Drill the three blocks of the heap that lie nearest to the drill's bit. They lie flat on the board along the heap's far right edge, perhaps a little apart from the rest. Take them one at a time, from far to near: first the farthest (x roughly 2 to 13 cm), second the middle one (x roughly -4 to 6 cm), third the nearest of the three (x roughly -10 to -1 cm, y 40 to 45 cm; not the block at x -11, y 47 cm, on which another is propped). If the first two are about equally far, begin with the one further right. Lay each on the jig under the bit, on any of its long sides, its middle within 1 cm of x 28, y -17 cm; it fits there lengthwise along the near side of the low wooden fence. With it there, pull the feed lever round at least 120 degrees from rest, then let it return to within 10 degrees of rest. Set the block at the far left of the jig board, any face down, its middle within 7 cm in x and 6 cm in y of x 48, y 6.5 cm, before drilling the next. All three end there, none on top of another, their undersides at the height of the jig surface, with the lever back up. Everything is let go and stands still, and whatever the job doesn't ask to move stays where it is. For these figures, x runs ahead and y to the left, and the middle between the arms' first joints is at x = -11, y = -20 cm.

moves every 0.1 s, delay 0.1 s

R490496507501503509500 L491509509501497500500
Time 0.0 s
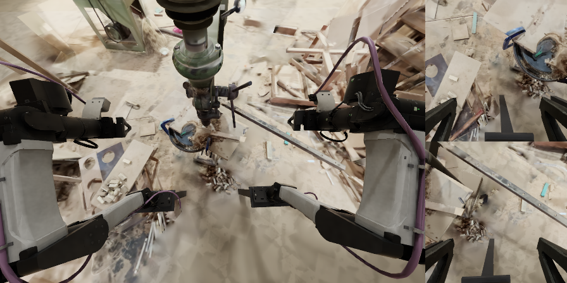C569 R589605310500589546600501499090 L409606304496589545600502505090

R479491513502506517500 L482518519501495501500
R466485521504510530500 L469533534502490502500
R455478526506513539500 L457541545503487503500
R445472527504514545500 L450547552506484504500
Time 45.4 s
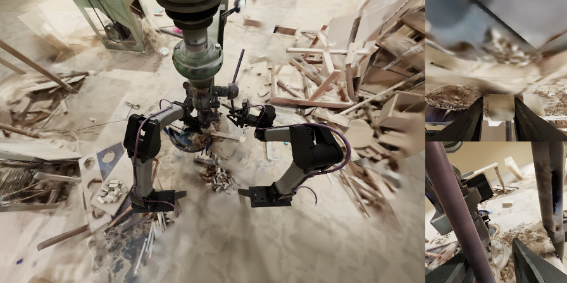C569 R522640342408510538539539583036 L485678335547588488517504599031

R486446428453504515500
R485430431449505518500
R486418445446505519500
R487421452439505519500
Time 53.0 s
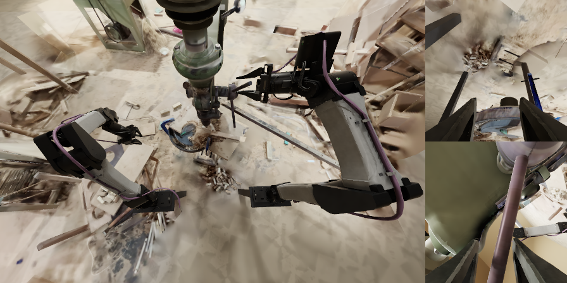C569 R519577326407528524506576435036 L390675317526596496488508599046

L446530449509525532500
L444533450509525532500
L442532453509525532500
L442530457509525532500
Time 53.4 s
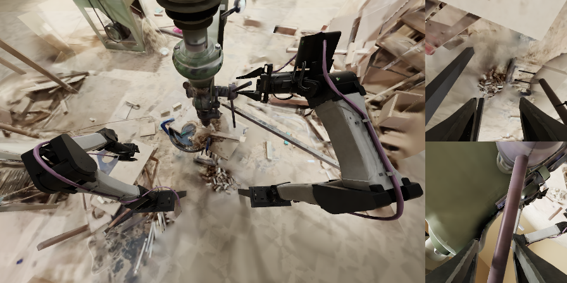C569 R519577326407528524506576435036 L381688294506600495507504600046

L444524466510524532500
L446519473511523532500
L448514480513522530500
L450512482513521529500
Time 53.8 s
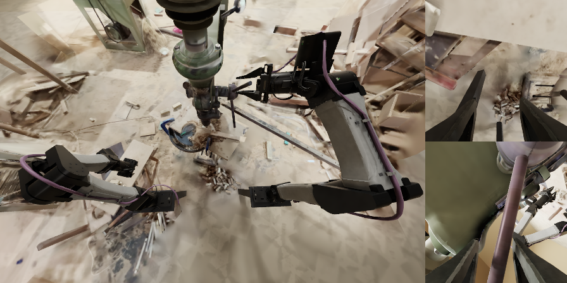C569 R519577326407528524506576435036 L373701277488599502524501597046

L453513482512520528500
L458513481512520526500
L458512481513521526500
L456510481513521528500
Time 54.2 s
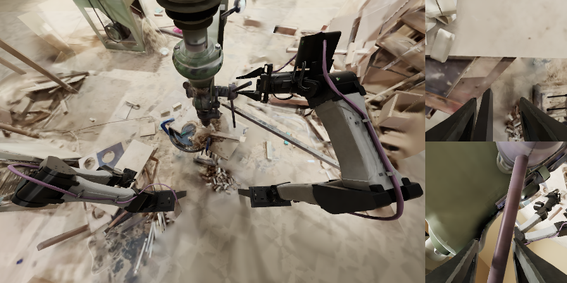C569 R519577326407528524506576435036 L367710266475596513536497593046

L454510479514523530500
L454509477513525532500
L451509473514527535500
L449510470513528537500
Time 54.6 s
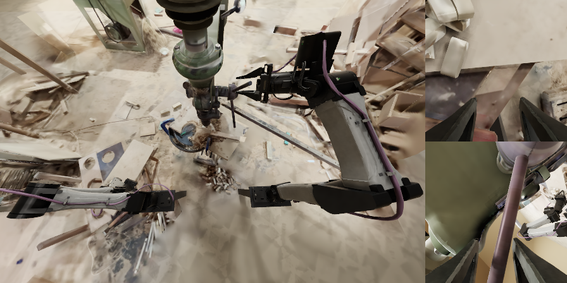C569 R519577326407528524506576435036 L360721254465589530547490588046

L456506474511527535500
L466501480508526531500
L482493495505521522500
L494491505503517514500
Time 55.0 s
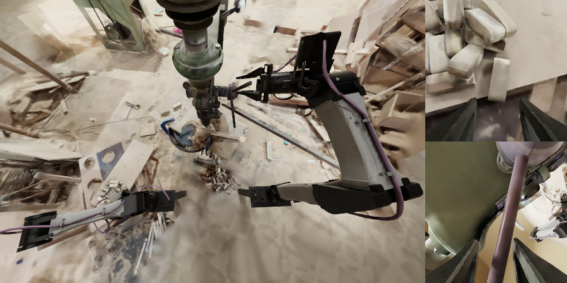C569 R519577326407528524506576435036 L347728242449573545562495579046

L503491510502511508500
L503493507501507506500
L501493504500505505500
L501494503500504504500
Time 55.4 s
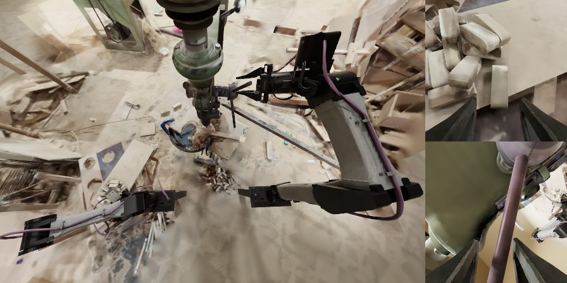C569 R519577326407528524506576435036 L346727243449569552569498572046

L500494502500502504500
L499495500500501503500
L497496499
L496497498
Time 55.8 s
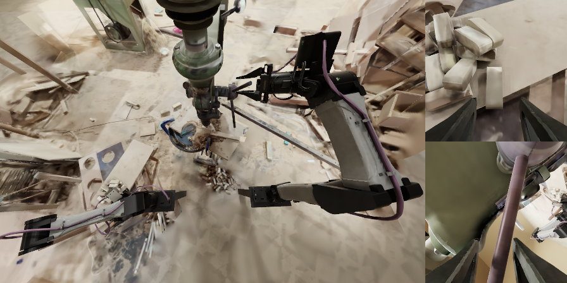C569 R519577326407528524506576435036 L347726244449567554571499570046

L497498499
L497498499
L498499499
L499499499
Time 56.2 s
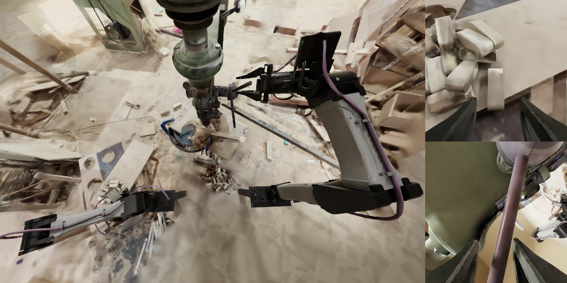C569 R519577326407528524506576435036 L347726244448567554572500570046

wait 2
L501508497
L502517495
L503524495
L506529498
L505523502
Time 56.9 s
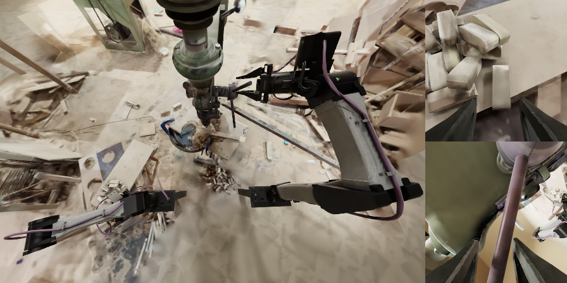C569 R519577326407528524506576435036 L346730243447566553571501570046

L501517503
L498510505
L497507506
L500506506
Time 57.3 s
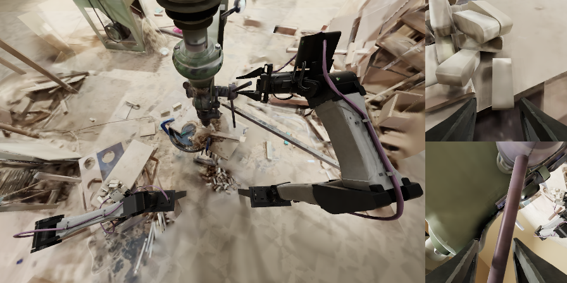C569 R519577326407528524506576435036 L345733243447566553571502570046

L502507504
L504507501
L504507501
L504508501
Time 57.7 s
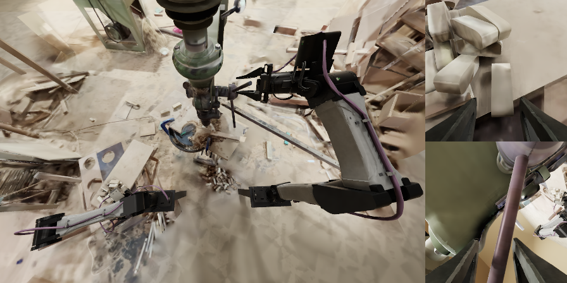C569 R519577326407528524506576435036 L344733244447566553572502569046

L505508501
L504507501
L503504501
L500502500
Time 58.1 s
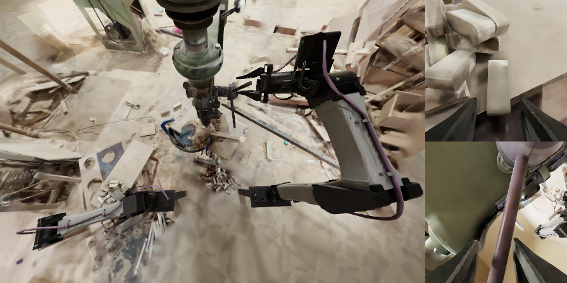C569 R519577326407528524506576435036 L346735244448566554571500570046

hold
hold
hold
hold
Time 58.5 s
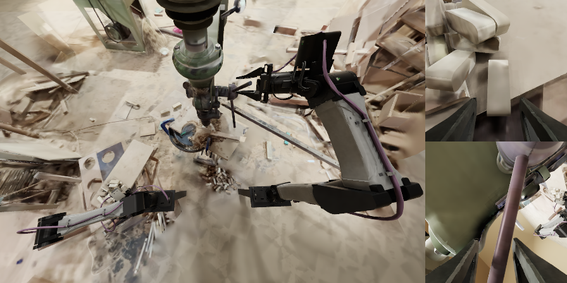C569 R519577326407528524506576435036 L345735244448566553571500570046

hold
L501500500500500500460
L501500500500500500460
L501500500500500500476
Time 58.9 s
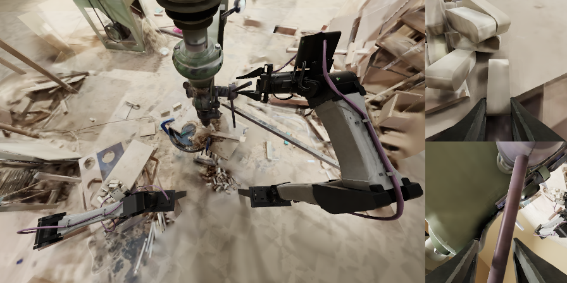C569 R519577326407528524506576435036 L345735244448567553571500570024

L501500500500500500479
L501500500500500500479
L501500500500500500479
L507489501499502499490
L512479501499504498490
L521461503497507497490
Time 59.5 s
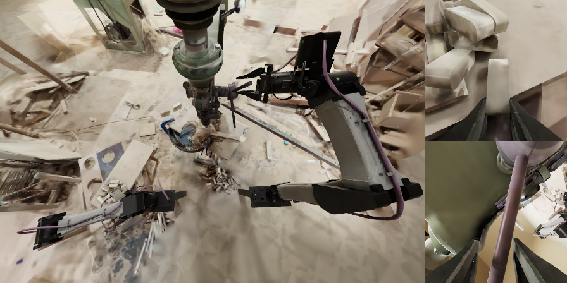C569 R519577326407528524506576435036 L347735245449567553571499570022

L520445503496510499490
L520438507497516502490
L524441511499521502490
L530446518501525501490
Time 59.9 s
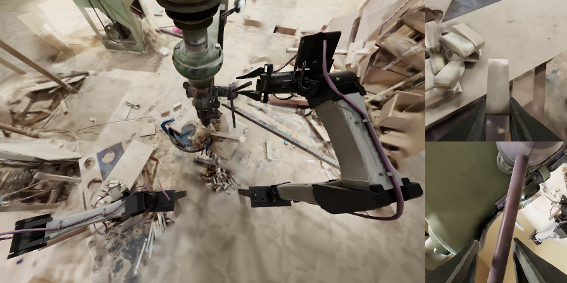C569 R519577326407528524506576435036 L354718246455570555578501562022

L536447525504528499490
L542448531506529497490
L544447533507530496490
L549447537508531495490
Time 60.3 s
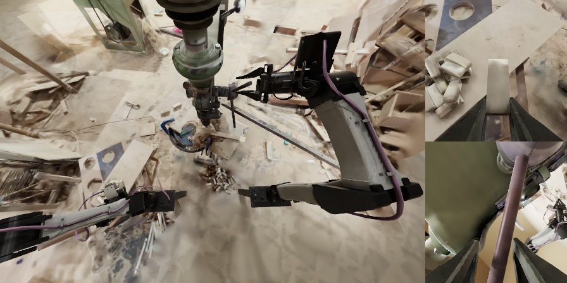C569 R519577326407528524506576435036 L360702250467570563591505542022

L551445537508531495490
L553445538508533494490
L554444538508534494490
L558441541509538493490
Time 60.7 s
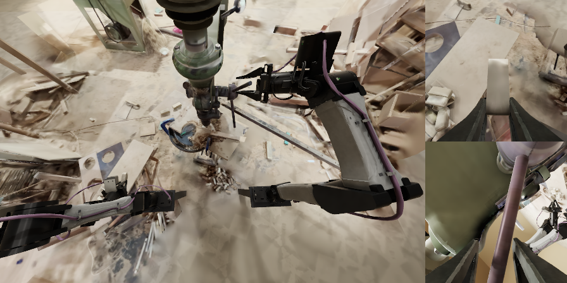C569 R519577326407528524506576435036 L370687260489569571599505511022

L564438543509540492490
L571443547509540491490
L575448548508539490490
L576459547507534489490
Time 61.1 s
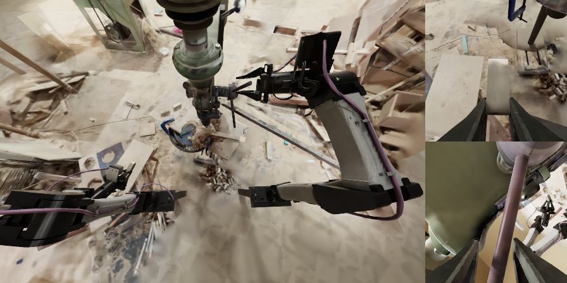C569 R519577326407528524506576435036 L386673274522567571594505467022

L569467545505530489490
L563475544504525490490
L558481545503522490490
L556486550503520492490
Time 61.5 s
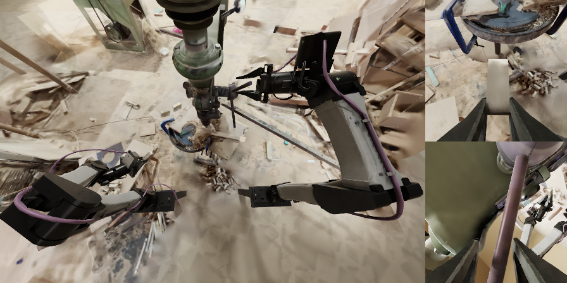C569 R519577326407528524506576435036 L409667288553563557573500432022

L555489555504520493490
L556492559503520493490
L557493561503521492490
L558493563504521492490
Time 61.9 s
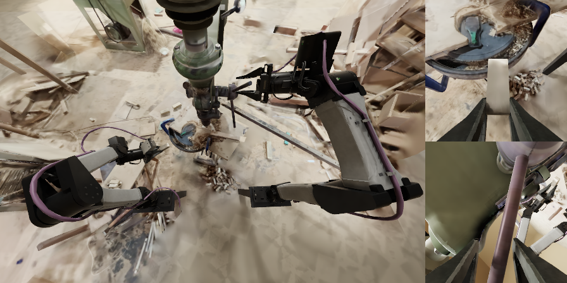C569 R519577326407528524506576435036 L429668303570561538550497413022

L560492562504522492490
L560492557503523492490
L560492552502524492490
L556494539500521493490
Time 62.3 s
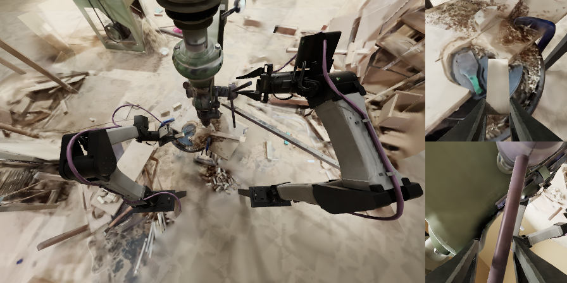C569 R519577326407528524506576435036 L448670324579558519524499403022

L553496525499519493490
L548499509497516494490
L544500502497514495490
L533499498497511495490
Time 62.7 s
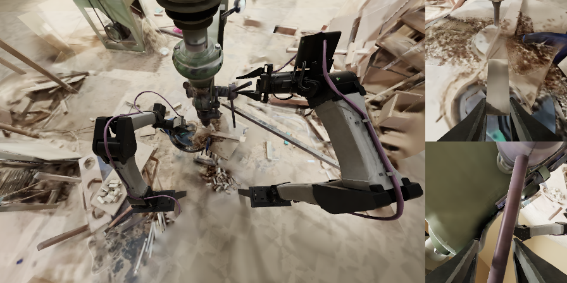C569 R519577326407528524506576435036 L464673335583556504504500400022

L524496497498508495490
L513492498499504495490
L506490498499502496490
L503489499499501496490
